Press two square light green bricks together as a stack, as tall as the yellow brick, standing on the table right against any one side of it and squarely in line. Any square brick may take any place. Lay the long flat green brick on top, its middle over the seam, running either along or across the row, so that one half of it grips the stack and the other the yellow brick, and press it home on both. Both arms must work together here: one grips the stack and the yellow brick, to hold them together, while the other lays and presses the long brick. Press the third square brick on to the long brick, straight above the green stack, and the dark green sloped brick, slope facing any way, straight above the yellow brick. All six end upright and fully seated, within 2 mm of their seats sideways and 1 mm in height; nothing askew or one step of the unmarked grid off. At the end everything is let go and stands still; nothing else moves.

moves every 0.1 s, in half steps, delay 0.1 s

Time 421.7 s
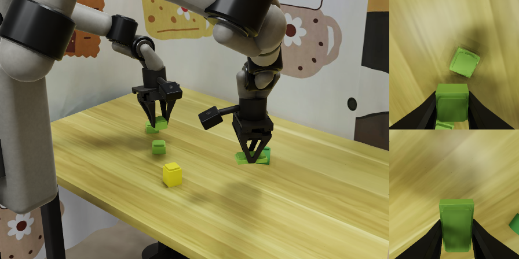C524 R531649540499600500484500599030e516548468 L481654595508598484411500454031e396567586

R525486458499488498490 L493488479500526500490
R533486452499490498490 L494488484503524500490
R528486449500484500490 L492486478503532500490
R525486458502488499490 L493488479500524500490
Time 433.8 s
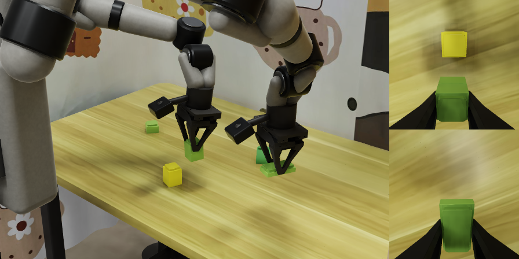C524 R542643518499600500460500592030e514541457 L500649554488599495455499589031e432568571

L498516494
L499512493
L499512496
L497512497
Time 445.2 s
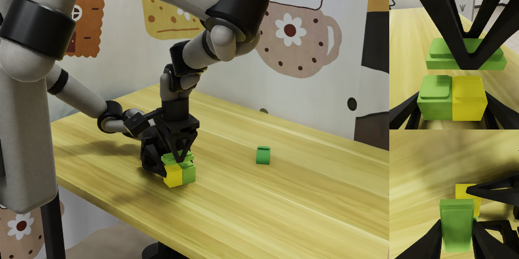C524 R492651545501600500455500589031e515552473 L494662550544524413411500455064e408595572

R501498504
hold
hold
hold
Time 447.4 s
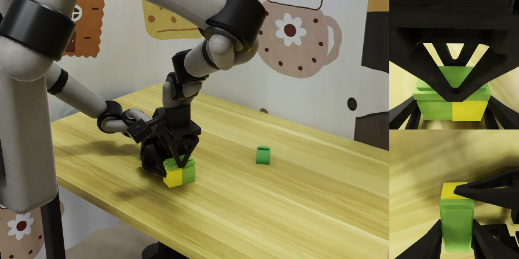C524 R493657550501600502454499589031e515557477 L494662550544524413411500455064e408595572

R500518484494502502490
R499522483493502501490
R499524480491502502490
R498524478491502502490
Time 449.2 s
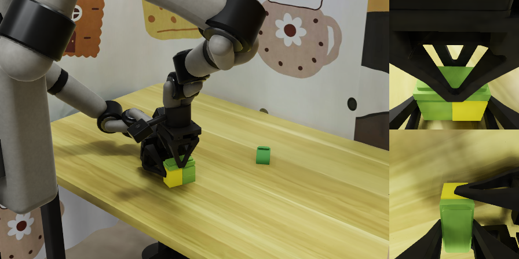C524 R493657550500600501454499589030e515557478 L494662550544524414411500454064e408595572

R498522473493502501490
R497524471493502501490
R497524471493502501490
R496526473493502501490
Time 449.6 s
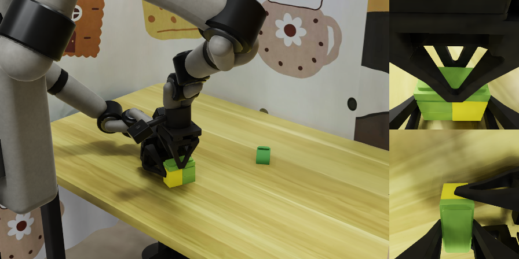C524 R493657550500600502455499589030e515557477 L494662550544524414411500454064e408595572

R496524473493500501490
R497522474493500501490
R498522473493500501490
R498522473493502501490
R498522473493502501490
R497522471491500502490
R497522471491500502490
R498522473493502501490
R500512487496500501521 L500500500502500499514
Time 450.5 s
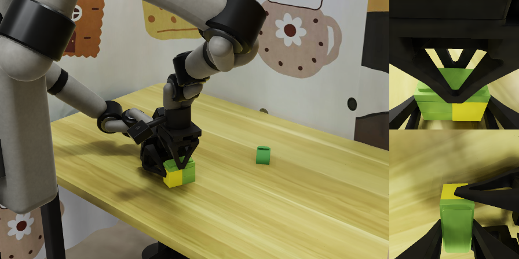C524 R493658550500600502455498589030e515557477 L494662550544524414411500454064e408595572

R500500500500500500521 L500500500502500499514
R500488500500500500519 L495498512500500500510
R498472501 L489496522
R508462504500508500507 L479490546
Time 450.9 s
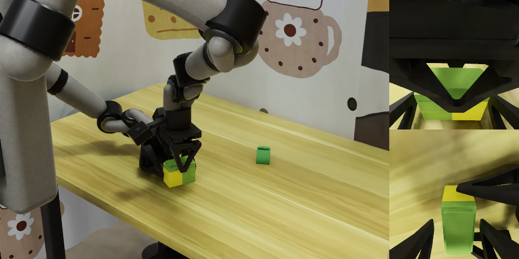C524 R492657549499600502454498589049e515557477 L493662551544524414411500454076e408595572

R518456506500518500507 L471486565
R529470510498530501500 L470486577510500502500
R536482515501536502500 L474484576517502504500
R537496513500540503500 L482482569526504507500
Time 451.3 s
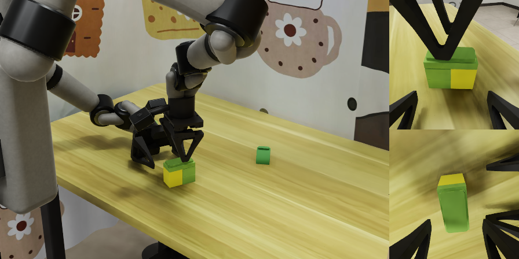C524 R494652551498600503464497593055e516554475 L488661560544525414411498454076e406594574

R536502509498542504500 L487484563533506509500
R533504509498542504500 L490488563539506512479
R530504511499540506500 L492486566539506512479
R530504511501540504500 L491484567539506512488
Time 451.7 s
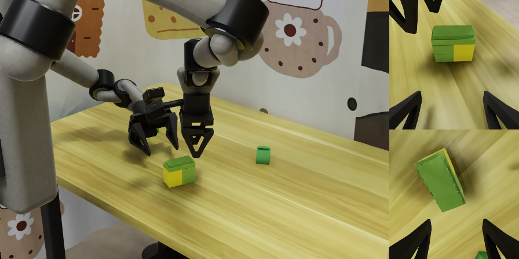C524 R503651555498600505495495600055e516556475 L484659572537547420409501459061e404584580

R530504511501540504500 L490486563539506512500
R524502517502540506500 L490486563539506512500
R527502520502540506500 L491484564537506511500
R528502518502540506500 L492484566537506511500e493456514
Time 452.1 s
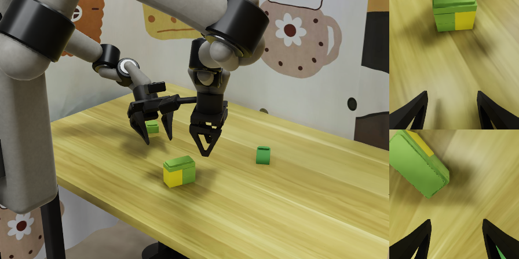C524 R509651557497600506520495598055e516558475 L481658582529566431407502463054e403574583

R527504517502540506500 L491484564539506512500e493458511
R527502517502540506500 L491484562537504511500
R525502518502540506500 L490484563537506511500
R525502518502540506500 L491484564537506511500
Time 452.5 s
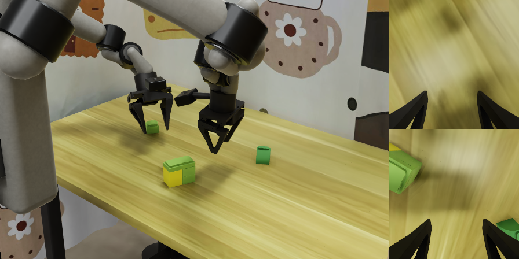C524 R516651561497600509550494586055e516562477 L479657594519585451405503468054e403566585

R525504518502540506500 L493484563539506512500
R525504518502540506500 L493482560539506512500
R525504518502540506500 L496480561537508511500
R524504517502540506500 L496480561537508511500
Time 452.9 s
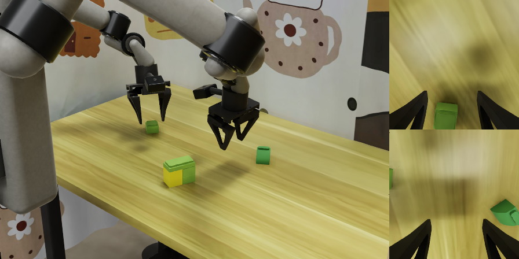C524 R523651564497599512573494568055e515566480 L475656606508596474404501473054e404559586

R524504517502540506500 L496482558537506511500
R522506518502540506500 L499494545530506509500
R524504519502538506500 L504504536524506504500
R521504519501538507500 L505512519514504501500
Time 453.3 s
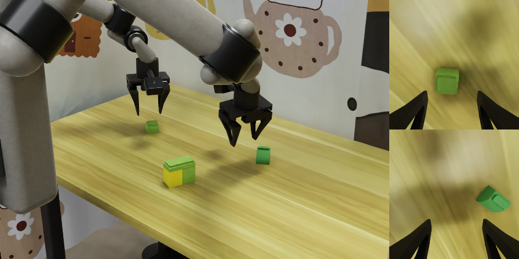C524 R530652568499599514589494545055e514572484 L473655615500600495403499477054e406555585

R524504519504540507500 L502514512507500502500
R522504521504540507500 L505506506
R520506518502540506500 L504504502
R518508519502538506500 L504500502
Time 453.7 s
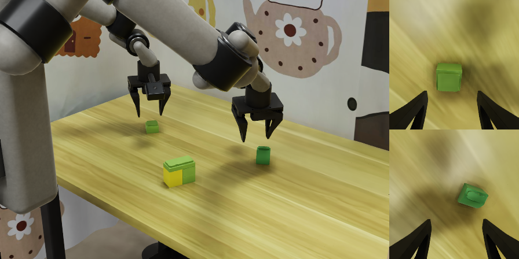C524 R536651571501599516598496521055e512576489 L473657617499600500403499478054e407556585

R515506519504534507500 L504498505
R507506512501522507500 L504496502
R502510509501514504500 L504496502
R502512509501512504500 L504498502
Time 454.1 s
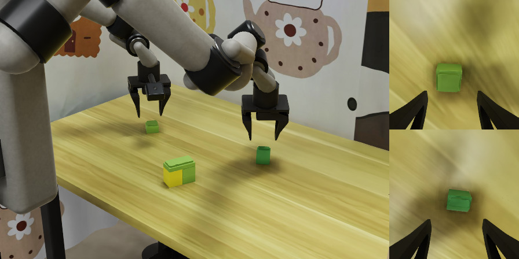C524 R541652574502599517600499498055e509580496 L473657617499600500403499478054e407556585

R506510508501512502500 L503498503
R504512505501510502500
R501508504501506502500
R498508501e499494508
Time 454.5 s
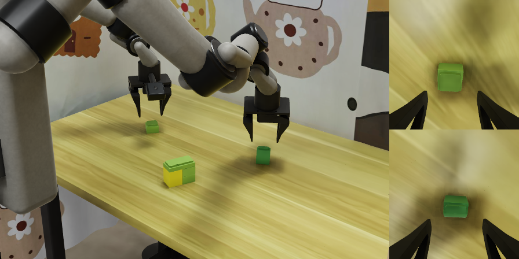C524 R542655575502598518600500490055e507582498 L474657617499600500403499478054e407556585

R500510500
R500508503
R501502507500500500500
R501500507
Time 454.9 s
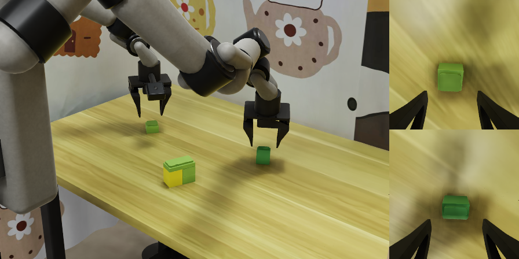C524 R542658574501599517599501488055e506582499 L474657617499600500403499478054e407556585

R499494508
R502490509
R502492506
R502492506
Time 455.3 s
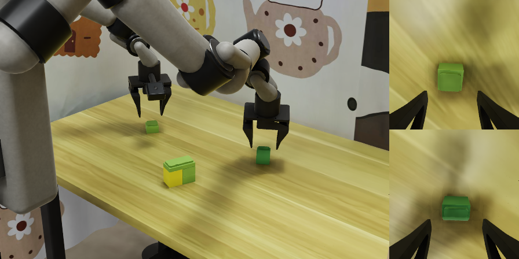C524 R542658574501599516599501488055e506582500 L474657617499600500403499478054e407556585

R501494504
hold
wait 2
R498514504502504499500 L503514497500506500500
R497528505502508499500 L506528498500510500500
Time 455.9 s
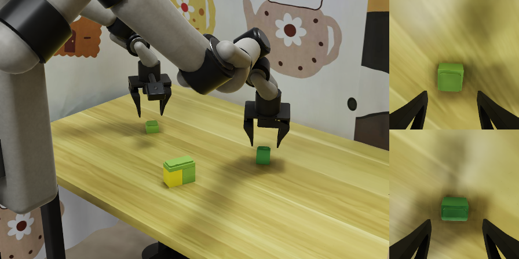C524 R543657575502599517599500488055e506582500 L474657618499600501402499478054e408556584

R492544506501508502492 L505546491497510500493
R489560496498506504492 L504558483497508500493
R493546495497502503495 L501546486497504500495
R495528497 L503528487
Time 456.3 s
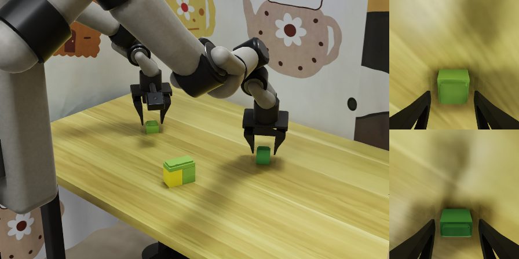C524 R542664576502598517599500485047e503584503 L474665618499600501402500483047e411561583

R494512499500500500460 L502510493497502500460
R496506498500502500460 L502502496497502500460
R497506497500502500467 L501502494498502501467
R501506494498502501471 L492510494500500503470
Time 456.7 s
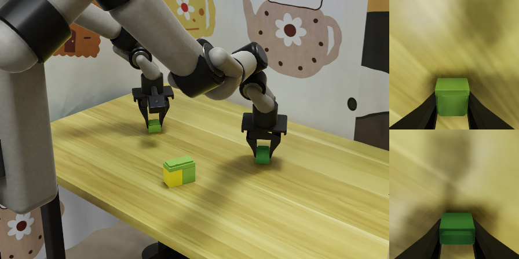C524 R542666577503598518599500485031e502585504 L476666618500600500401500483031e412563583

R498506494498502501471 L495508494498500501470
R496506495498502501471 L495506497498500501470
R497492497 L498494491498502501490
R498482494498500501490 L498482488498504501490
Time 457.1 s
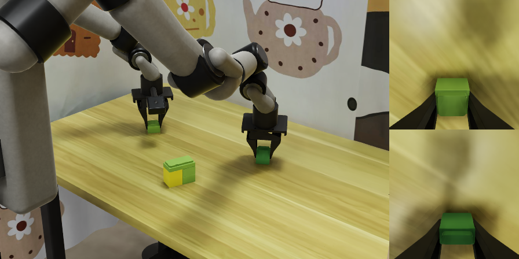C524 R542666576503598517599500485031e503585503 L475666618500600501401500484031e412562583

R500468482500490500490 L506468472500514500490
R505460465500484500490 L512456464502522499490
R505468447498476501490 L521456454503530497490
R508478434497470500490 L525462446502536499490
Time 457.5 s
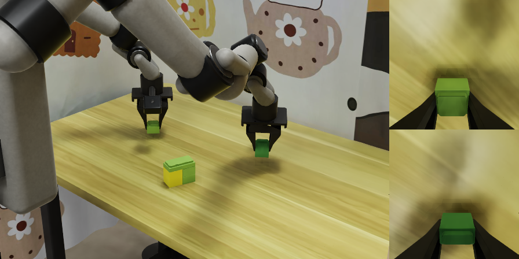C524 R541660575502598519600500491031e506584498 L476663611499600499400499493031e410559584

R506488451498478501490 L515478459500526500490
R509484451498478501490 L517478460502526499490
R502478452500470500490 L518474449503534497490
R500484459500478500490 L518476456500528497490
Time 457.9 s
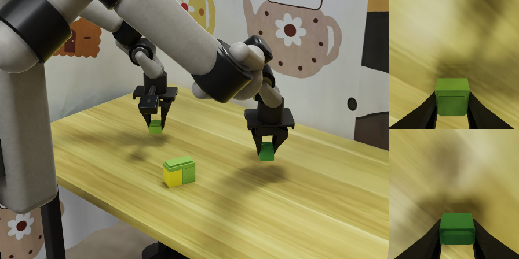C524 R541657564498598518599500511031e512579484 L478659600499600500401499515031e410555584

R510486450497480500490 L521476457500526497490
R499484446498470501490e518448446 L520476449502532499490
R500484456498476501490 L517478455502526499490
R512480451499480498490 L525476451500528497490
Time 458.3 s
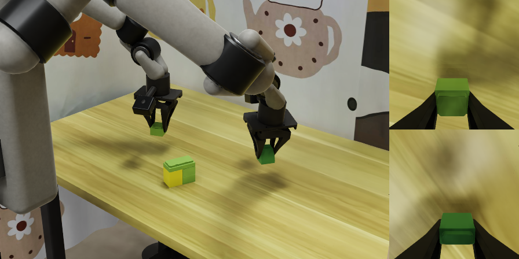C524 R541654554495598517596500529031e516571474 L481656590499600500406499534031e411552583

R504480448500470500490 L524474447502534499490
R500484456498476501490 L517480458502526499490
R509486448497480500490 L522478448500528497490e510494497
R504482445497470500490 L521476444502534499490
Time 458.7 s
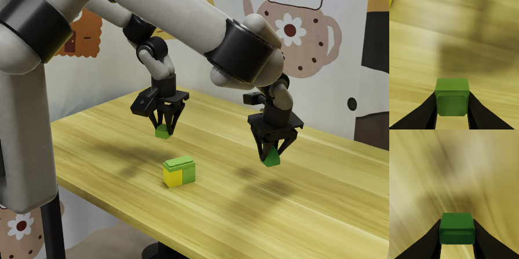C524 R541651547492598517590500544031e517564466 L485652581500600500414500551031e413550582

R500486453497476500490 L516480456500526500490
R509484448496480498490 L520478455502528499490
R502482446499470498490 L519476445502534499490
R500486456498476501490 L517478455502526499490
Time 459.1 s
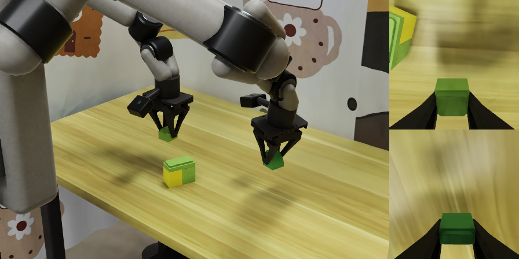C524 R541648538489598515580499559031e517558459 L487650571501600500425501567031e416549581

R508486447497480500490 L519478448502528499490
R501484445497472500490 L516478448502534499490
R500488450497478500490 L514482457502528499490
R507488452496480498490 L516484456502524499490
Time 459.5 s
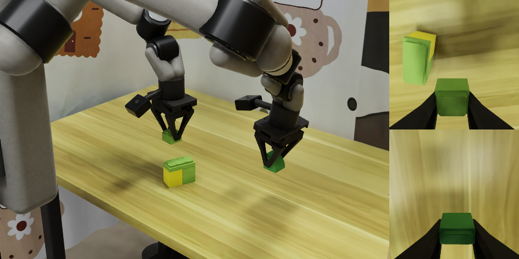C524 R541646531487598514570499572031e515552453 L490647563501600500438500579031e419548579

R500486459497476500490 L515486462502522499490
R497488456496478501490 L513488463500522500490
R502490459497484500490 L511494470500518500490
R500490469497486500490 L510498481502512499490
